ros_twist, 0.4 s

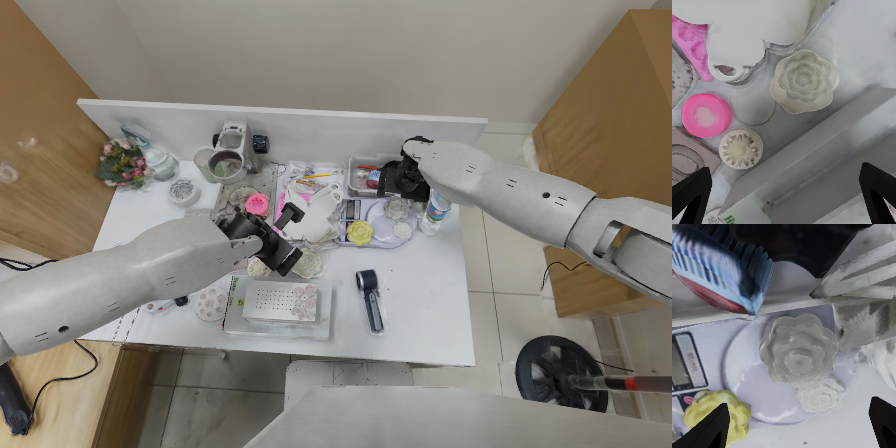R 590 -116 132, 9 -1 -100, -17 -99 0, 84. L 414 193 184, 18 -15 -97, -64 -77 0, 89. Base. Head 0 66. Camera 160 60 935, 40 0 -92, 1 -100 1

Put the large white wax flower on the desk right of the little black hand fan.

right_twist: {linear: {x: -0.003, y: -0.017, z: -0.042}, angular: {x: -0.01, y: 0.05, z: -0.23}}
right_gripper: {position: 0.084}
left_twist: {linear: {x: 0.000, y: 0.000, z: 0.000}, angular: {x: 0.00, y: 0.00, z: 0.00}}
left_gripper: {position: 0.089}
cmd_vel: {linear: {x: 0.000, y: 0.000}, angular: {z: 0.000}}
head: {pan: 0.00, tilt: 0.00}
